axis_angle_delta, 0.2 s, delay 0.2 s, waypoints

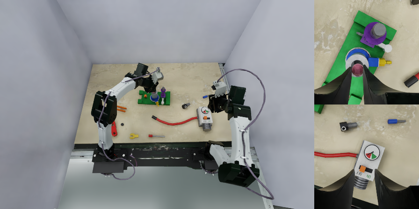R 240 -305 215, 68 24 -70, 35 -94 1, 31. L 417 26 121, 25 -67 -70, -94 -35 0, 19. Camera -163 8 966, 48 0 -88, -1 -100 -1

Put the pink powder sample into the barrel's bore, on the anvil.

right position: 0.1 0.0 0.0; rotation: 0.14 0.55 -0.82 0.1; gripper: 3.1
left position: 0.4 -0.2 -0.4; rotation: 0.37 -0.67 0.65 0.2; gripper: 1.4
